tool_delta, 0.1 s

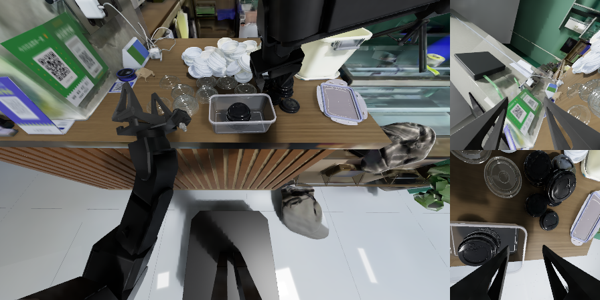R 130 222 342, 21 95 23, 96 -25 15, 57. L -188 181 252, -23 -46 85, 38 77 52, 60. Base. Camera 338, -1 87 50, 100 1 0

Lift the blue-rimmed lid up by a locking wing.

R507526505493500504500 L500500500500500500501 B500500500
